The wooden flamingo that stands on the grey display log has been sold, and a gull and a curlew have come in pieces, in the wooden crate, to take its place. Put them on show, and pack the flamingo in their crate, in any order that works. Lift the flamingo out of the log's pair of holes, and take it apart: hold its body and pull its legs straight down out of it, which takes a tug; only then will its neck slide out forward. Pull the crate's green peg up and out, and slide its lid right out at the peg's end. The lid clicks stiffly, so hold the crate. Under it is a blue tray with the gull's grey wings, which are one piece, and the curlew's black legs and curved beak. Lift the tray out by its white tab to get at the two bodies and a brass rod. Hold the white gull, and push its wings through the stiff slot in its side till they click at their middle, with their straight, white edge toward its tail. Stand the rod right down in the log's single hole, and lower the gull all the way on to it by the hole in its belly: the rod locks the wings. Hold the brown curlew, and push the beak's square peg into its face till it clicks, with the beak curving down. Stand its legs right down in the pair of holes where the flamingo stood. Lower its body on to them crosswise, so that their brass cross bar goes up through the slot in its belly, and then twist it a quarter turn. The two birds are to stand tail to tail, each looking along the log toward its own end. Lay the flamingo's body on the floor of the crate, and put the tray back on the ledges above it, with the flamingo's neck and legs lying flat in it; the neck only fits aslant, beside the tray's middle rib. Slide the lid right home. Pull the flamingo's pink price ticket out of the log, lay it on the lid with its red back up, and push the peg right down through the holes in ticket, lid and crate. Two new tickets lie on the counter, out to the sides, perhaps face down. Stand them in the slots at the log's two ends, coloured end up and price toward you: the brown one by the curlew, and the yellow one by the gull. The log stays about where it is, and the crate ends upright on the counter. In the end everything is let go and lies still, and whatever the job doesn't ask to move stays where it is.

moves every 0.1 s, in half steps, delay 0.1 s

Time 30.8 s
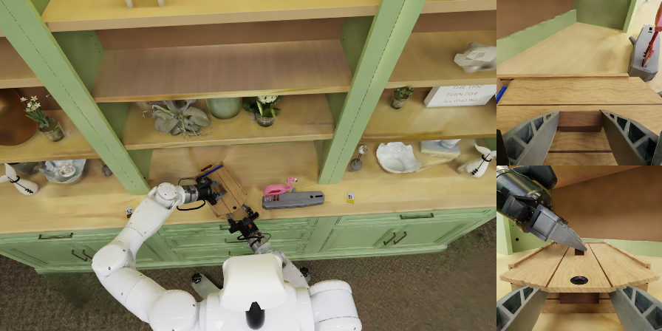C557 R476806393445500583583500555061e564781268 L465799411569557545554500416044e393729307

hold
R510500489
R519500478
R532494474494500496500
R542486477490502493500
R553468481488502492500
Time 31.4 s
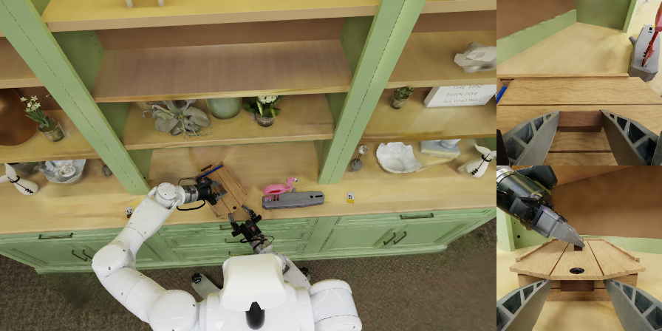C557 R481805388445505583583500555061e569779265 L465799411569557545554500416044e393729307

R560464482482500490500
R542468490490500493500
R541466499490502492500 L505500491
R552468499479502488500 L510500484
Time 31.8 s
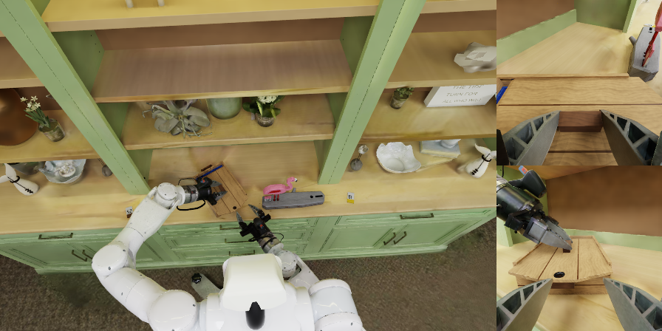C557 R489801386446516583584500555061e576776260 L465799411569557545554500416044e393729307

R551454506484500490500 L510500482
R550452504486500489500 L515500476
R557456505481502487500 L520500467
R552450507486502489500 L518500468
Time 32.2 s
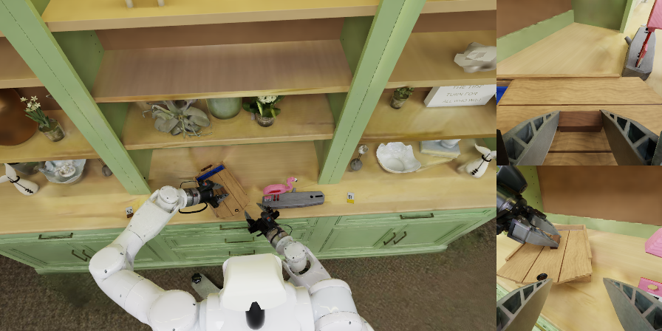C557 R499796385448533579584501554061e582773261 L468799407569557545554501416044e391729305

R552448509486500489500 L525500458
R557452505481500487500 L532500448
R544454511491502491500 L527502457
R534460511495502494500 L526502455
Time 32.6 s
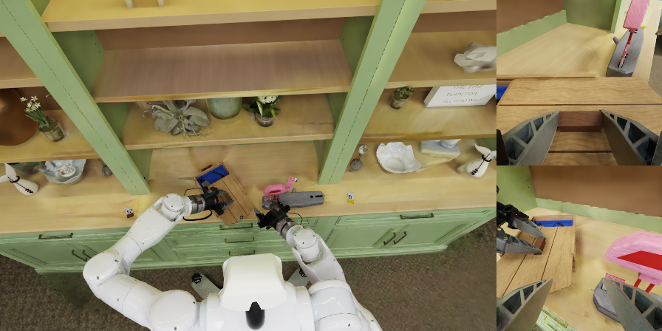C557 R510788385452548574584501554061e586772266 L474799399569557545554501416044e388728300

R532474503488500492500e519492542 L533500446
R528470509493500494500e525488541 L530502449
R522476510498502495500 L530502449
R517486503496502495500 L534502443
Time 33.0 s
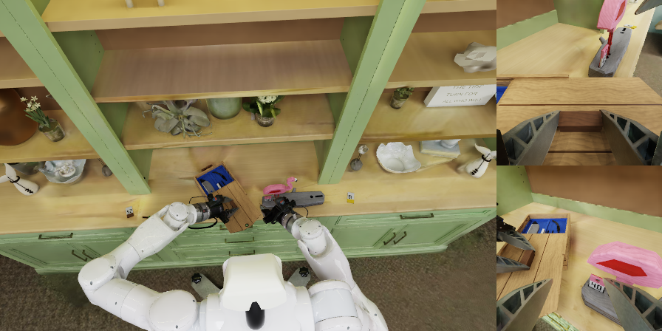C557 R515783386455555570584501553061e589770272 L479799390569557545554501416044e386728296

R512488503e541470528 L531500451
R506494504 L529500452
L534500445
Re523480512 L531500451
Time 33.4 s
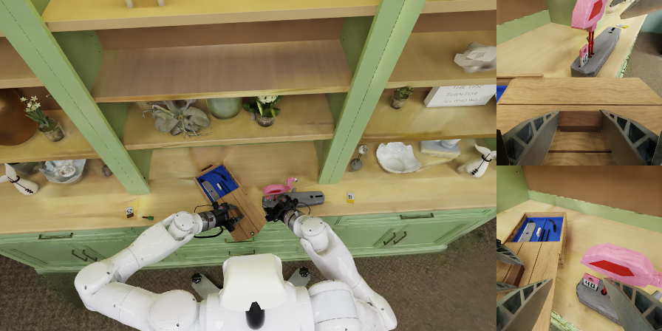C557 R517782386456557570585500553061e595766276 L486799380569557545555501416044e385728293

Re531474515 L526494455498500501490
L524488452497498503490
L515476460498498505490
Re524478513 L499466483500494504490
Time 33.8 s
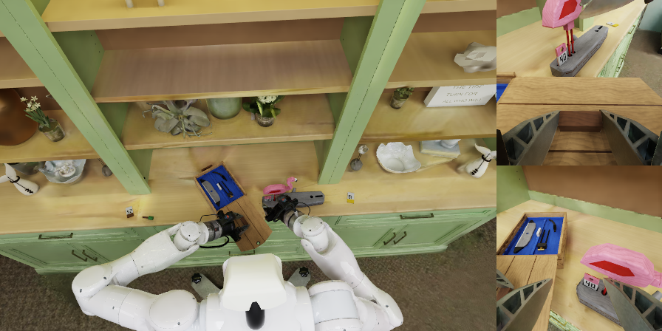C557 R517782386456557570585500553061e599763278 L491799370567559544555500417044e384727290

Re532470516 L472458521501488506490e492490482
L456456539500486504490
L466466537503490501490
Re522474514 L463478541503490501490
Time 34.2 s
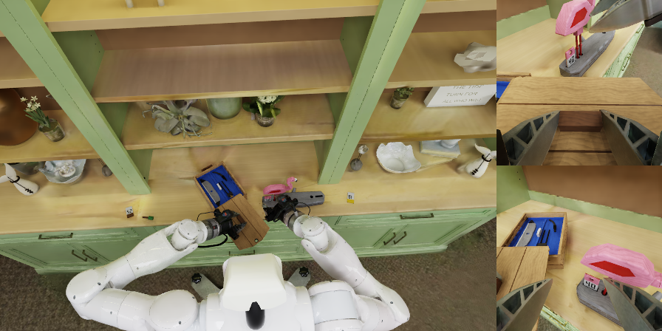C557 R517782386456557570585500553061e603759280 L487792372562562548561500421044e382725287

Re528466518 L454482549500488500490
L444478560502486499490
L445482562502484499490
Re517476512 L445486562501484497490
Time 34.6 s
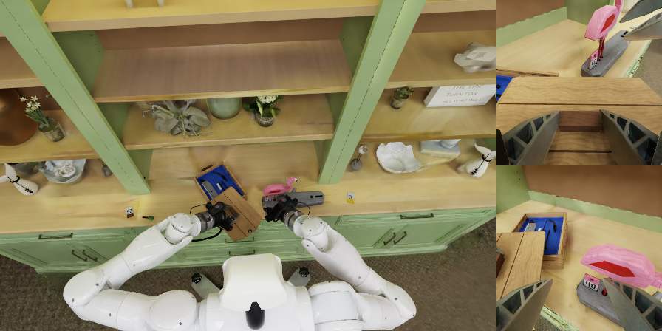C557 R517782386456557570585500553061e607754282 L477790382558562553568499427044e382724286

Re522470514 L446486564503486497490
L465486544504490498490
L467486543502490499490
L459486551501488497490
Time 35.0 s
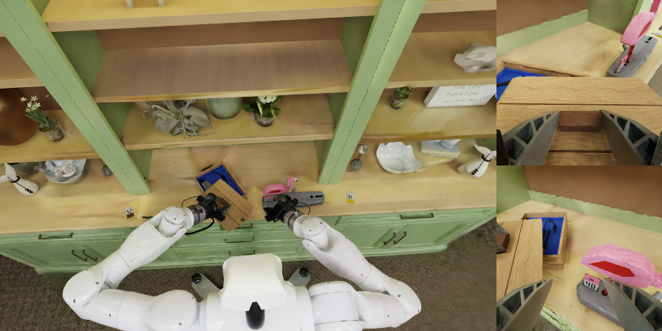C557 R517782386456556570585500553061e609751283 L469789390555561557573498432044e382723287

Re514478511 L446484564503486497490
Re515474513 L466486542503490497490
L466486542503490497490
L459486551501488497490
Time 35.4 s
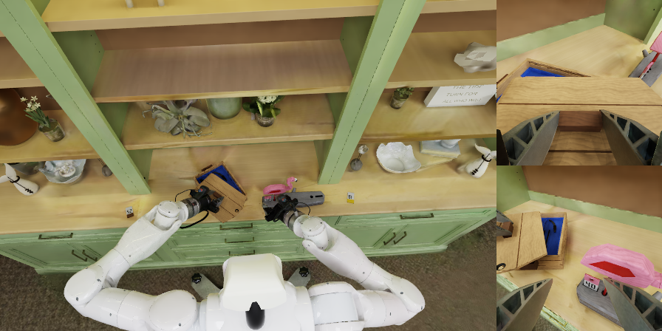C557 R517782386456556570585501553061e610748285 L461788398551560561578496438044e382724288

L446484564501484497490
Re508486507 L467484543503490497490
Re509484509 L465488540503490497490
L459490549501488497490
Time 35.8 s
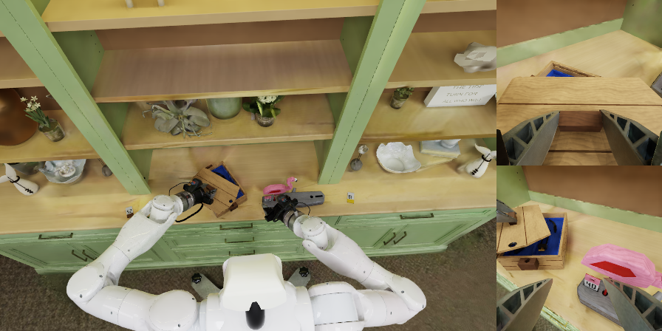C557 R517782386456556570585501553061e611747285 L453788407547560565583494445044e383724290

L446490560501484497490
L468486541501490497490
L465492540502490499490e508514512
L456494548501488497490e510518517
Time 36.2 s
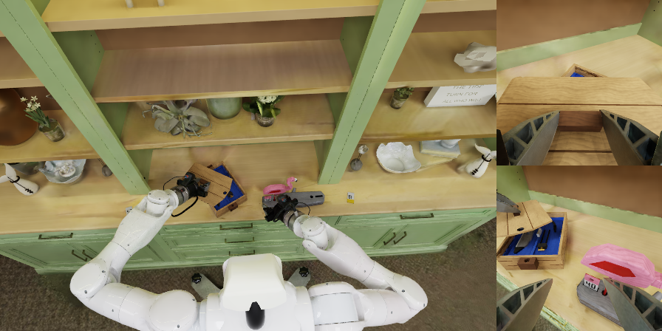C557 R517782386456556570585500553061e612746286 L445788416542559568588493452044e385725293

Re505488506 L444498556499484498490
Re505486506 L466496537499490498490
L467496539500488500490
L455500547499484498490
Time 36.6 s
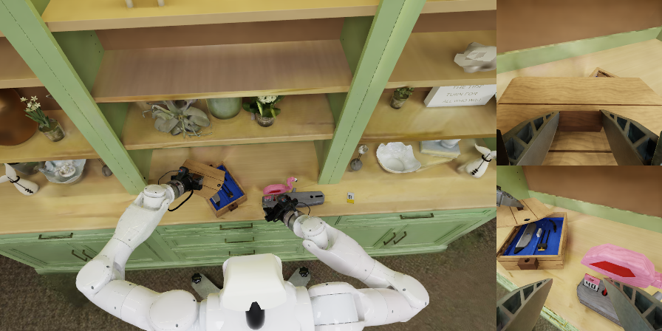C557 R517782386456556570585500553061e612745286 L437789423537560571591491460044e387728297

L444500556499482498490
L462496537500488500490
L464496538500488500490
L455502547499486498490
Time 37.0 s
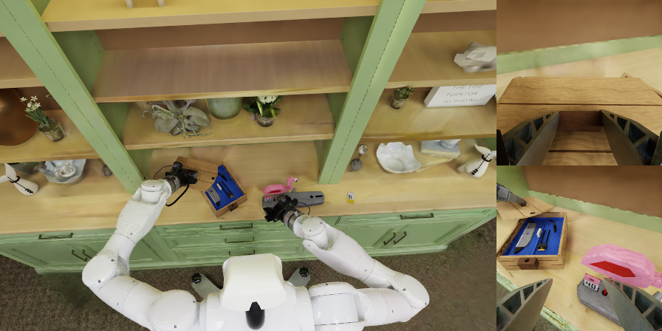C557 R517782386456556570585500553061e612744287 L428791431530561573595491469044e389730301

L441504555499482498490
L464498536500488500490
L466498537500488500490
L455502547497484499490
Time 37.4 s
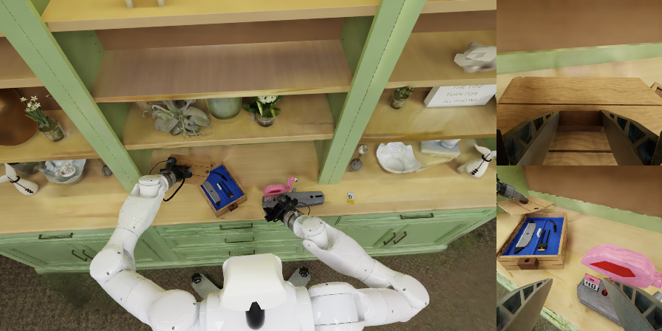C557 R517782386456556570585500553061e612744287 L419793439523562575597490479044e393731306

L442504552497482499490
Re504490505 L466496537499490498490
Re504490505 L468502536500488500490
L459512545501484502490
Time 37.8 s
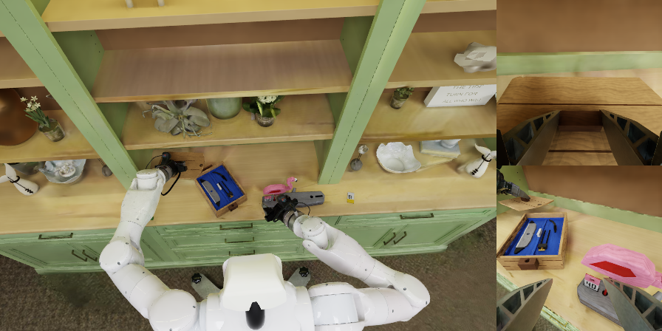C557 R517782386456556570585501553061e613744287 L410796446516564575599489489044e398732313

L461514544501484502490
L474518536504488505490
L486522533508490507490
L490528522505490506490
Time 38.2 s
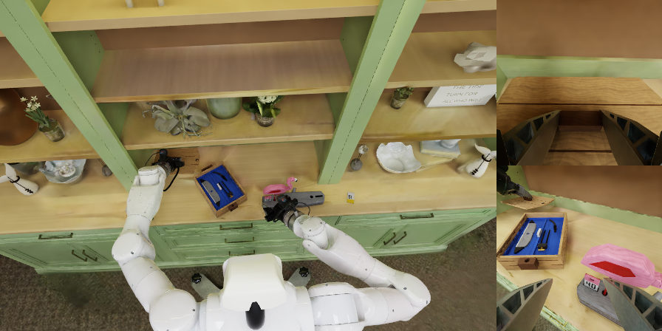C557 R517782386456556570585500553061e613743287 L404800454506563578600492498044e405733319

L499526513504494505490
L504518509507496506490
L506516504505496506490
L508512503504498505490
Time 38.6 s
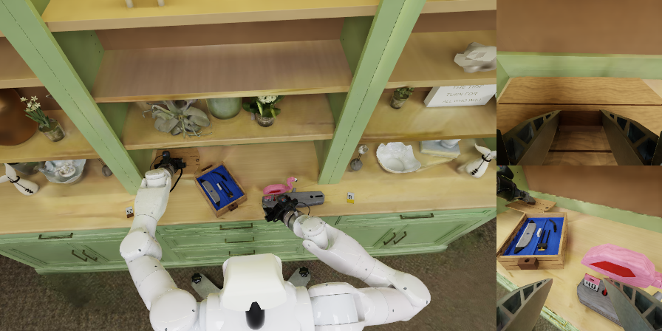C557 R517782386456556570585500553061e613743287 L403805456500560580600497503044e409736321

L507504506
L506504504
L505504502503500503490
L505506502504500505490
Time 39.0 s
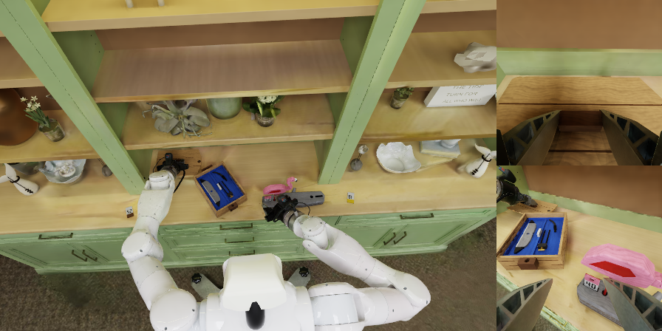C557 R517782386456556570585500553061e613743287 L405807456498559581600498503044e410738321

L507506501504500505490
hold
L503496503
L499494503
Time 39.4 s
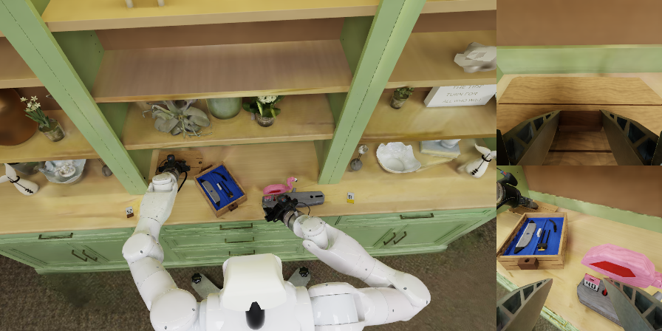C557 R517782386456556570585500553061e613743287 L406809456497557582600500503044e410740320

L499494503
L499494503
L497494503
L497494503
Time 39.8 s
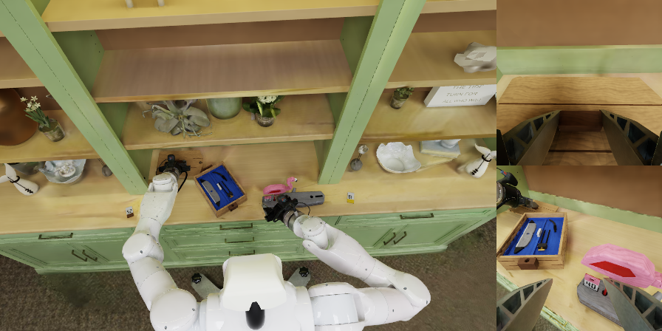C557 R517782386456556570585500553061e613743287 L406809456497557582600501503044e410740320

L498496501
L499496503
L499496503
L498496501
L501496502
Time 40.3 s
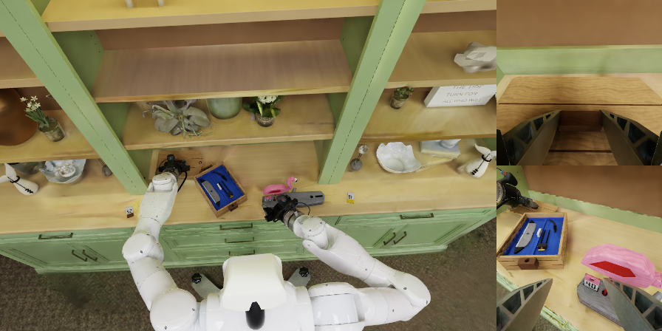C557 R517782386456556570585500553061e613743287 L406809456497557582600501503044e410740320

L499496503
L498496501
L499496503
L499496503
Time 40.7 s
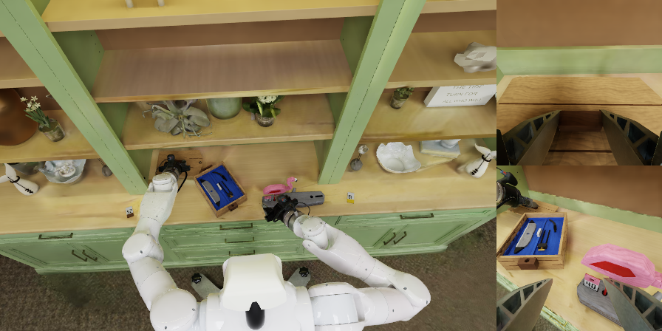C557 R517782386456556570585500553061e613743287 L406809456497557582600501503044e410740320

L499496503
L501496502
L501496502
L501496502
L501496502
L501496502
L499496503
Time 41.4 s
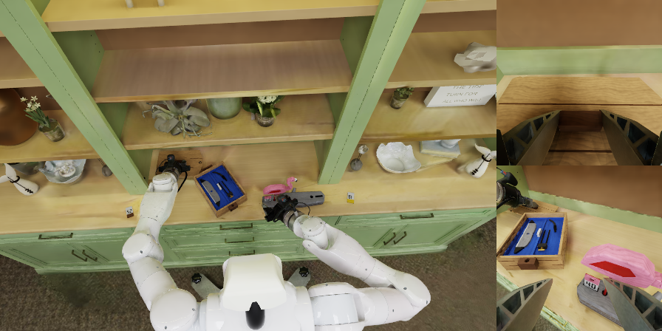C557 R517782386456556570585500553061e613743287 L406809456497557582600501503044e410740320

hold
hold
hold
hold
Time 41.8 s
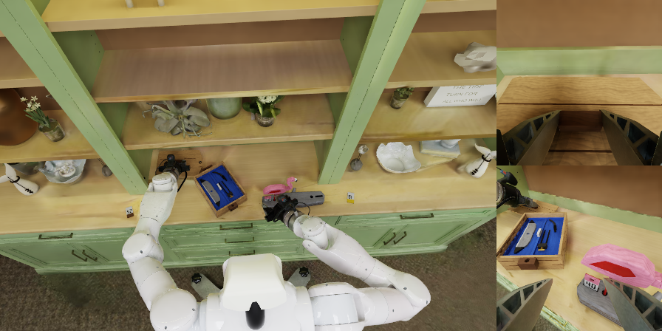C557 R517782386456556570585500553061e613743287 L405808456497557582600501503044e410740320

L501506502
L502514499
L501516497
L501518497
L500518500
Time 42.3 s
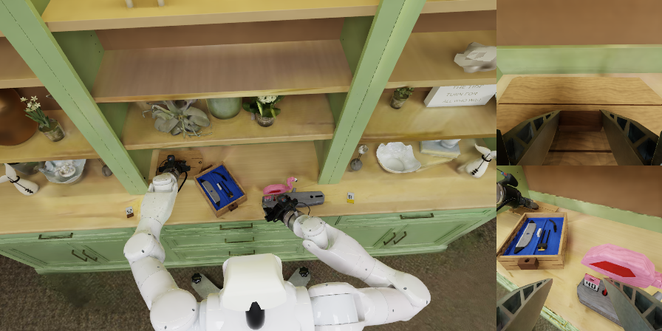C557 R517782386456556570585500553061e613743287 L405810457497557582600500503044e411740321

L501520497
L501516497
L501512497
L501508497
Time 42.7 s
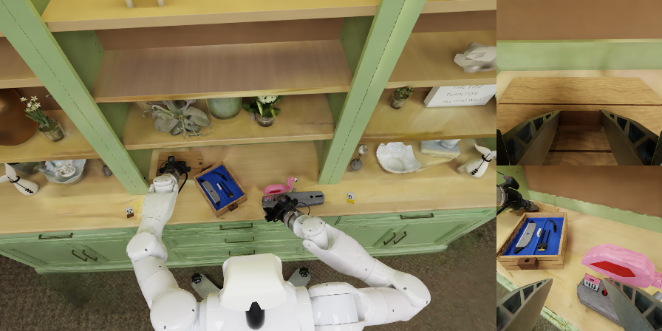C557 R517782386456556570585500553061e613743287 L405812457497557582600500504044e412741322

L501506497
L501506497
L501506497
L501504497
L501504497
hold
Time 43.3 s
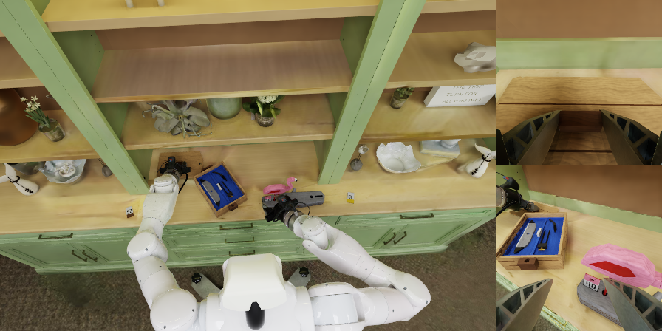C557 R517782386456556570585500553061e613743287 L406813457497557582600500503044e413741322

hold
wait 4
L497502499500500500515
L500502500500500500515
L500500500500500500513
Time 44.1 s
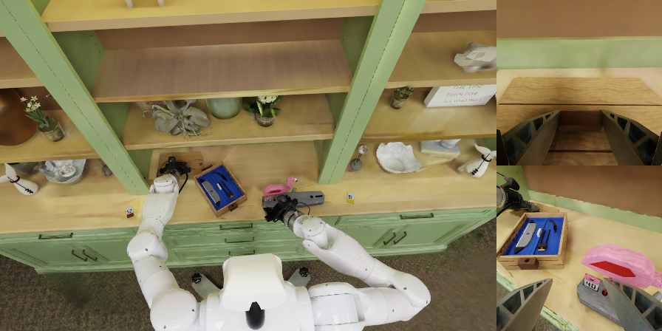C557 R517782386456556570585500553061e613743287 L406813457497557582600501503056e412741322

hold
hold
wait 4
L500494489
L501486478
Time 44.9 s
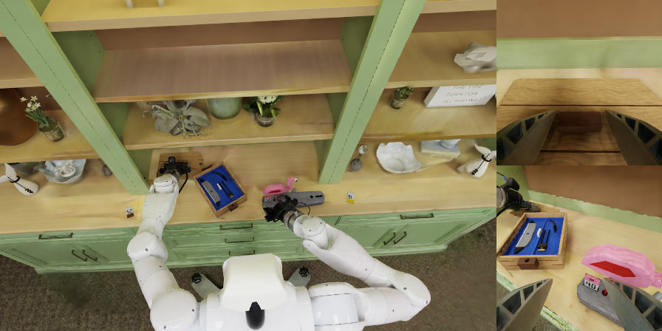C557 R517782386456556570585500553061e613743287 L406813456497557582600501503057e411741321

L503472468497498499500
L506460464
L517442464497496503500
L522436462495494504500
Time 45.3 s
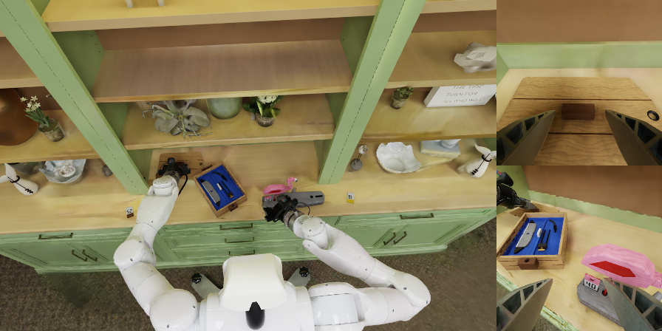C557 R517782386456556570585500553061e613743287 L406807450495559581600502505057e403739315

L545430464495492502487
L550436464493488503487
L567450468496488502492
L567464470497488499500
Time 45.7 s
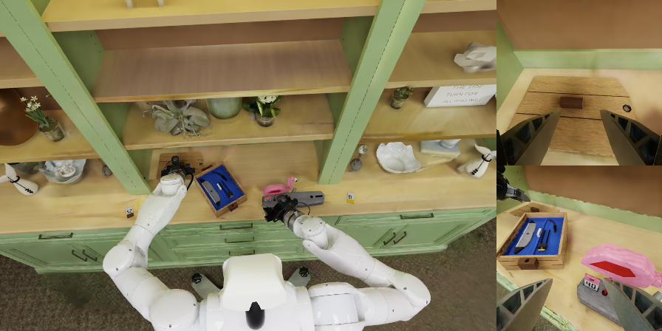C557 R517782386456556570585500553061e613743287 L415794441485562577599506515045e399737311

L558482472495492498500
L559492471497490497500
L561498466498486496500
L573504463498488495500
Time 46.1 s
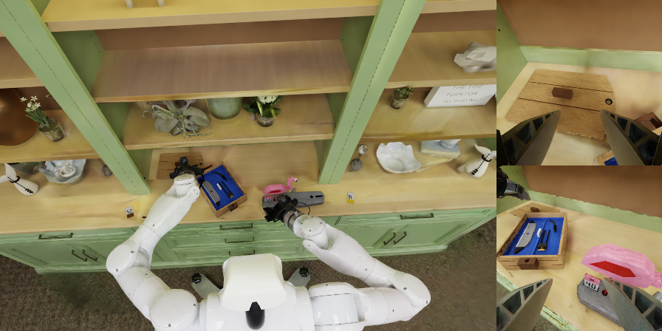C557 R517782386456556570585500553061e613743287 L424792435479564574597506523045e401739312

L569504464498488496500
L569504464498486496500
L572508461498486495500
L572506461498488495500
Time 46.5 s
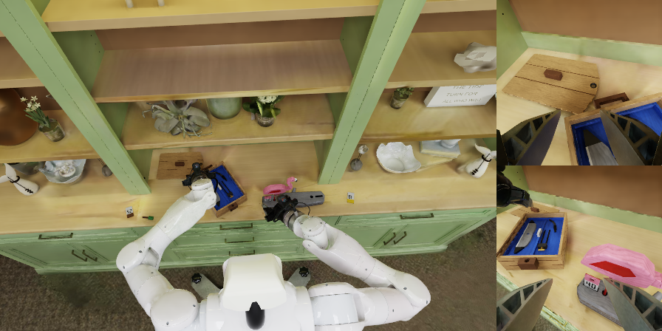C557 R517782386456556570585500553061e613743287 L437793426471566569594504535045e407744315

L572506461498488495500
L572506461498486495500
L572508461496486495500
L567510463496488495500
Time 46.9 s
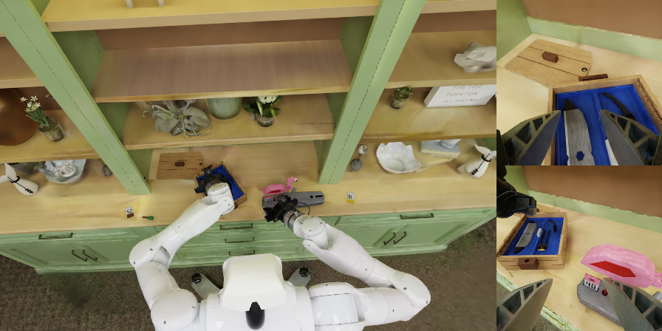C557 R517782386456556570585500553061e613743287 L448794419466568565590503544045e413747319

L557508470498492495500
L521494488502496504500
L517496490499496503500e509430535
L524500485498494501500e517432534
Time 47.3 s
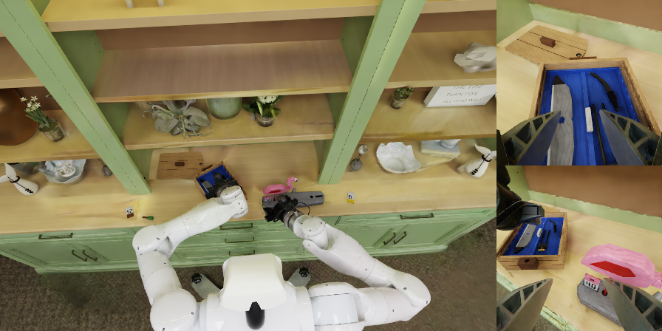C557 R517782386456556570585500553061e613743287 L458796413464570562587500550045e417737326

L521492493
L518498492501498502500
L516500491500496500500e516468517
L512498497
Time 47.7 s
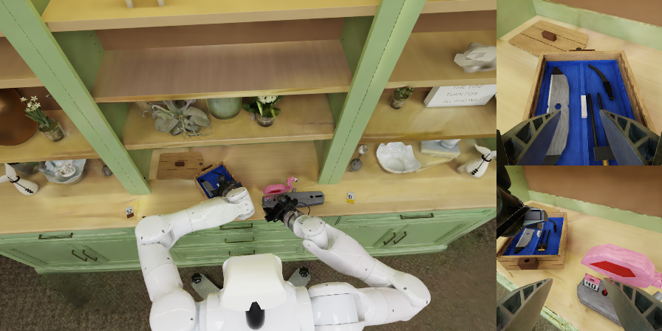C557 R517782386456556570585500553061e613743287 L461796411462571560585501553045e420728331

L511498500500498500500
L513502494e514472511
L515498493499498498500e517466514
L510496498
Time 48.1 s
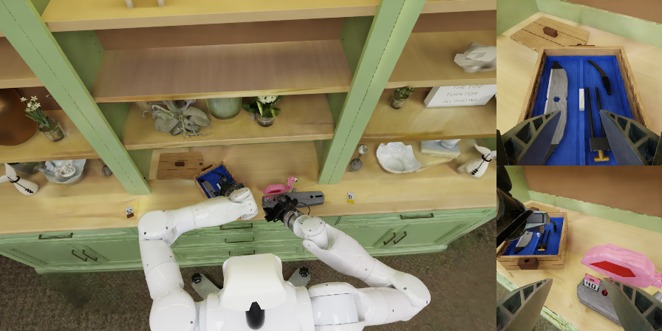C557 R517782386456556570585500553061e613743287 L463796409461571559584501554045e422724333

L507498501
Le506490504
Le506490504
L502496504
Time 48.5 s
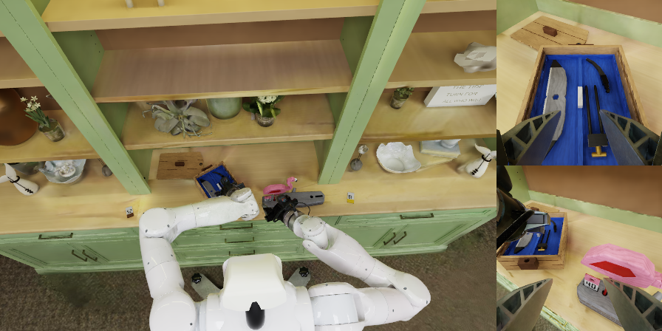C557 R517782386456556570585500553061e613743287 L464796409461571559584501554045e423721334

hold
hold
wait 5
L496508506500500500474
L491514513502500499474
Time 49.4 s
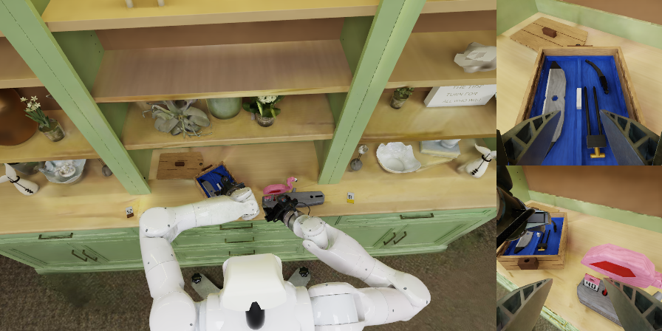C557 R517782386456556570585500553061e613743287 L464796410462571559584500554039e424720334

L482524519501500502485
L478528523e506484504
L478530523e509480505
L477524528
